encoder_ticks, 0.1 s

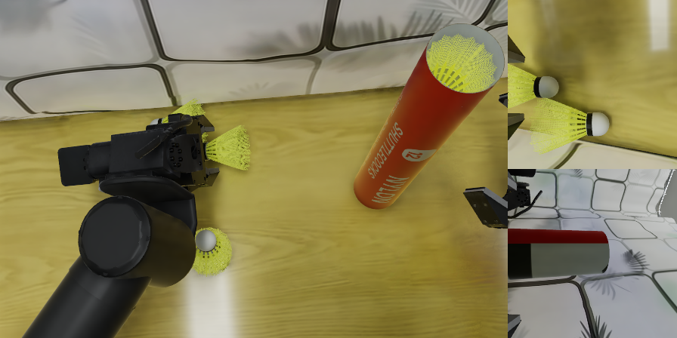R joints 20 -26 -3 -100 -50 -26 65, 345 -225 277, 47 77 43, 85 -52 0, 106. L joints -15 19 -39 -106 124 -37 70, 438 62 61, 33 -32 -89, 94 1 35, 51. Camera 152 27 844, 31 -4 -95, -11 -99 0
2278,1750,2010,908,1476,1748,2792,106,1883,2263,1606,846,3455,1624,2847,51

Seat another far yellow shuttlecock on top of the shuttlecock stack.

2278,1750,2010,908,1476,1748,2792,106,1877,2258,1600,870,3462,1629,2832,50
